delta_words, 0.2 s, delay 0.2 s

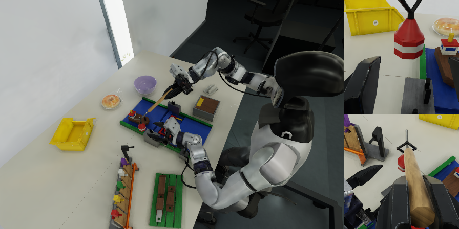R -21 447 464, -81 49 -32, -38 -2 92, 12. L -77 580 406, -92 6 39, 39 -1 92, 53. Camera 701, 0 77 64, 100 0 0

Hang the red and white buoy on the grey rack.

R right 0 tipaway 0 close 12 L left 22 down 7 away 6 tipaway 0 close 1
